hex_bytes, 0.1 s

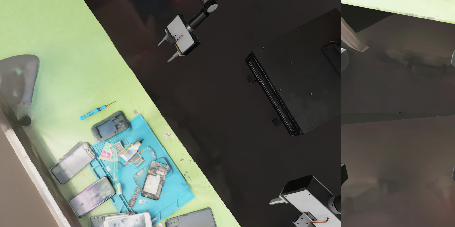R -24 1131 489, -64 68 -36, -48 1 88, 82. L 320 750 -150, -28 91 -29, -71 0 71, 82. Base. Camera 931, 0 98 17, 100 0 0

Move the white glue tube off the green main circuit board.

80080080080080080002880080080080080080000083E7EF7EF
